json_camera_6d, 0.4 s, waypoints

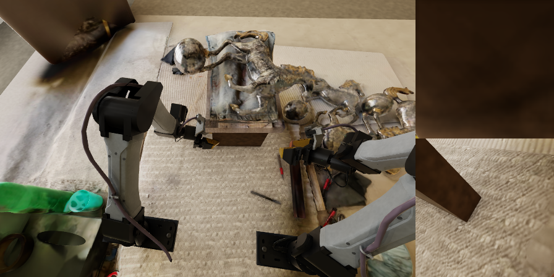R 307 31 634, -61 -27 74, 79 -24 57, 94. L 36 -6 690, 97 16 17, -7 89 -44, 41. Camera 696, -5 -42 -90
{"right": {"position": [0.307, 0.031, 0.634], "rotation": [-0.029, -0.934, -0.357, 0.789, -0.241, 0.566], "gripper": 0.094}, "left": {"position": [0.036, -0.006, 0.690], "rotation": [0.221, -0.417, -0.881, -0.068, 0.895, -0.441], "gripper": 0.041}}

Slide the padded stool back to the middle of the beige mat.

{"right": {"position": [0.264, 0.022, 0.640], "rotation": [-0.097, -0.795, -0.598, 0.660, -0.502, 0.559], "gripper": 0.094}, "left": {"position": [0.007, 0.007, 0.691], "rotation": [0.171, -0.436, -0.884, -0.040, 0.893, -0.448], "gripper": 0.029}}
